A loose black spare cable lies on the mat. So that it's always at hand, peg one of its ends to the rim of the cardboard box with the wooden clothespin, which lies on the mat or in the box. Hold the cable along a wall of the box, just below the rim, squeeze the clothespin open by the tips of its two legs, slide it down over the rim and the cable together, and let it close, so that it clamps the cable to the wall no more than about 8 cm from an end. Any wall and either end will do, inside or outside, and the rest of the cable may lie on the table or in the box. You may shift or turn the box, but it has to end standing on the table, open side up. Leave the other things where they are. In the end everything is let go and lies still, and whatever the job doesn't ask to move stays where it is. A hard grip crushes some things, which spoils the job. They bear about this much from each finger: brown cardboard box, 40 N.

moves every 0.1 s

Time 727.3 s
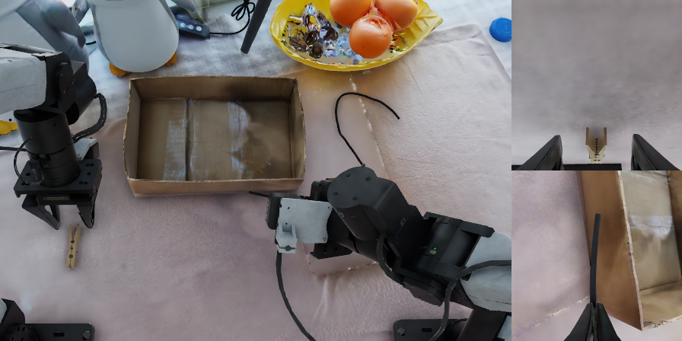C569 R517661300450571550509447584003 L436672294501587451600500502045

L499506490497500500500
L499505490
L499505490
L499505490
L499503492
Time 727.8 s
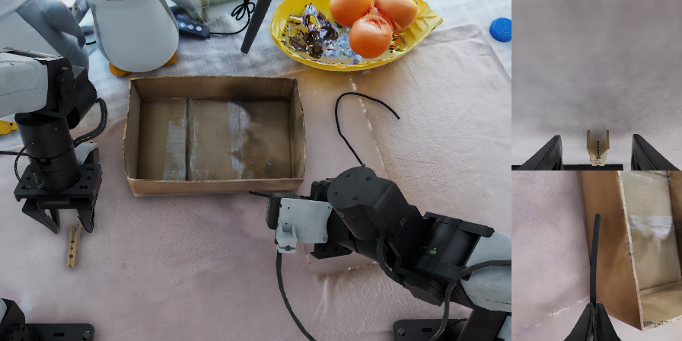C569 R517661300450571550509447584003 L436673292500586450600501502045

L499502495
L500501498
hold
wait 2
L500500501500500500493
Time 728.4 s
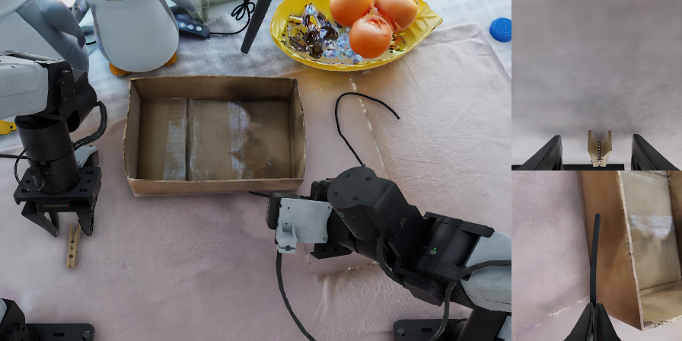C569 R517661300450571550509447584003 L436674291500586449600501502045

L501500503500500500493
L501500503500500500488
L501500503500500500491
L502499504501500499495
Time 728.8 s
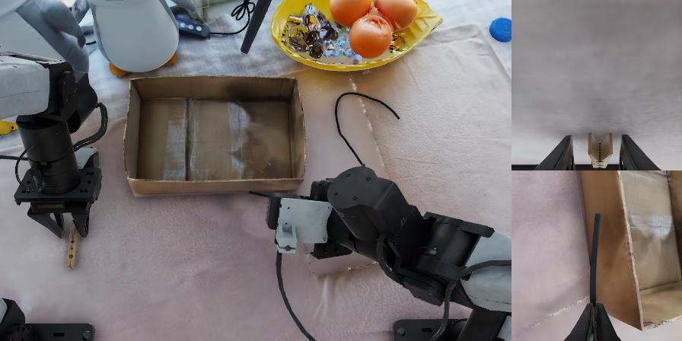C569 R517661300450571550509447584003 L436674291500585448600501502031

L502498504
L502498504
L502498504
L501498504501500499490
L502498504501500499490
L501498504501500499495
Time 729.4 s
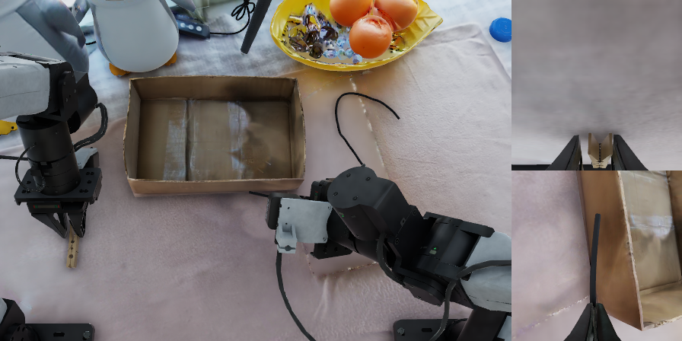C569 R517661300450571550509447584003 L436674291500586448600501502021

L501498504
L501499504
L501499502
L501499501500500500489
